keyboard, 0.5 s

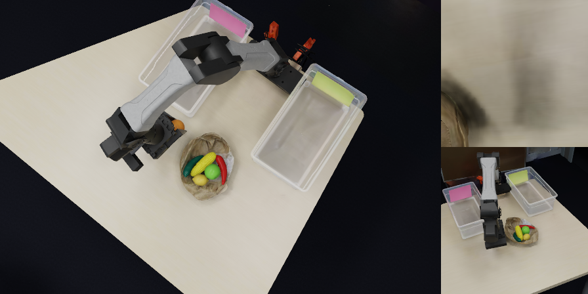R -116 1034 235, 27 96 9, -64 10 76, 40. Camera 1092, 0 99 17, 100 0 0

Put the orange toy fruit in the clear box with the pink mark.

> a9 r50 w7 e16 j11 x5
